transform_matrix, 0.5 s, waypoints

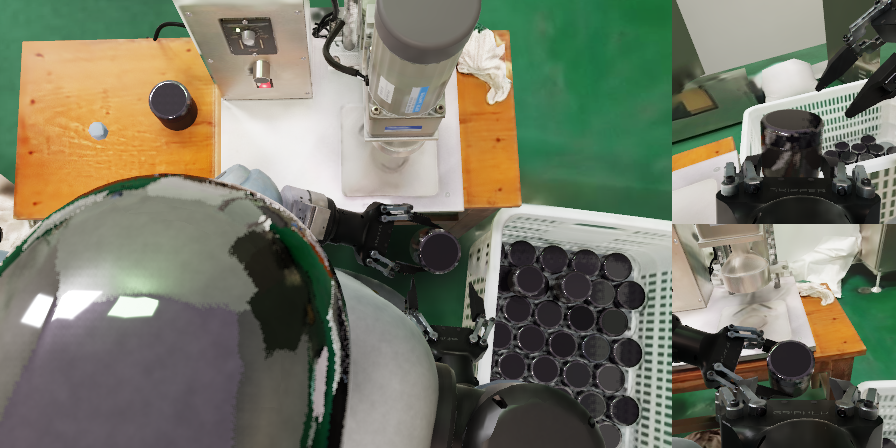R 151 -187 562, 81 17 -57, 13 -99 -11, 80. L 205 -173 505, 3 -91 -41, -98 6 -21, 63. Camera 63 -55 1461, 15 3 -99, 20 -98 0
right matrix: 0.575 0.129 0.808 0.151 -0.013 -0.986 0.167 -0.187 0.818 -0.106 -0.566 0.562; gripper: 0.080
left matrix: -0.215 -0.976 0.030 0.205 -0.407 0.061 -0.911 -0.173 0.888 -0.208 -0.411 0.505; gripper: 0.063

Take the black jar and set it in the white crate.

right matrix: 0.700 0.134 0.701 0.204 0.016 -0.985 0.173 -0.172 0.714 -0.110 -0.691 0.521
left matrix: -0.215 -0.976 0.032 0.205 -0.408 0.060 -0.911 -0.172 0.888 -0.209 -0.411 0.505; gripper: 0.045
